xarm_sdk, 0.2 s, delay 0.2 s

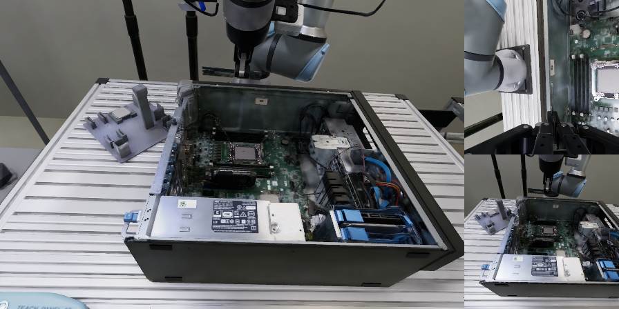R 270 -66 229, -49 2 -87, 87 -8 -49, 3. Camera 770 -110 476, -70 6 -71, 2 100 6
arm.set_servo_cartesian([269.7, -65.8, 229.1, -150.8, 1.2, 85.5])
arm.set_gripper_position(33)

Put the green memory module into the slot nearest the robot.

arm.set_servo_cartesian([271.4, -39.2, 126.6, -149.3, 0.8, 87.6])
arm.set_gripper_position(0)
